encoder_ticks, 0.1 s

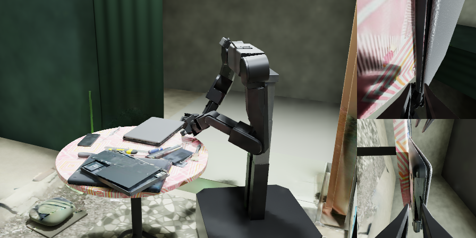R joints 3 47 52 -61 23 -66 -48, 279 -306 -1, 65 75 15, -9 -12 99, 18. L joints -7 2 -38 112 89 50 -10, 286 -103 41, 53 -68 -51, 46 -27 85, 19. Camera 524 1844 819, -10 -93 -34, -99 11 0
2083,2582,2642,1353,2311,1297,1503,18,1974,2066,1616,3320,3064,2613,1935,19

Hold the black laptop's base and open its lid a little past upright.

2067,2580,2642,1367,2319,1308,1508,18,1974,2066,1616,3320,3064,2613,1935,18
